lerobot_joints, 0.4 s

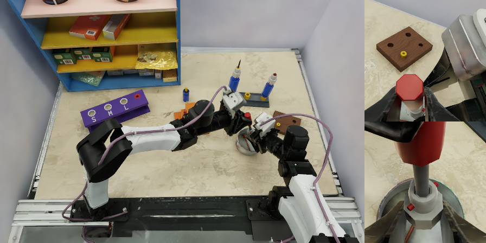R joints -3 39 14 -2 -34 -30, 251 -235 105, 76 53 -39, 63 -75 20, 28. L joints -60 107 67 36 11 -8, 257 -197 209, 34 -94 -8, -92 -35 17, 19. Camera -165 22 949, 49 0 -87, -1 -100 0
{"right_j1.pos": -3.1, "right_j2.pos": 39.2, "right_j3.pos": 13.5, "right_j4.pos": -2.2, "right_j5.pos": -34.4, "right_j6.pos": -29.9, "right_grip.pos": 33, "left_j1.pos": -60.3, "left_j2.pos": 107.2, "left_j3.pos": 66.9, "left_j4.pos": 35.7, "left_j5.pos": 10.6, "left_j6.pos": -8.2, "left_grip.pos": 22}

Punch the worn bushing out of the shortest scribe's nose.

{"right_j1.pos": -2.3, "right_j2.pos": 38.3, "right_j3.pos": 14.6, "right_j4.pos": 1.7, "right_j5.pos": -37.8, "right_j6.pos": -28.9, "right_grip.pos": 0, "left_j1.pos": -60.9, "left_j2.pos": 110.9, "left_j3.pos": 65.4, "left_j4.pos": 36.5, "left_j5.pos": 10.7, "left_j6.pos": -7.9, "left_grip.pos": 0}
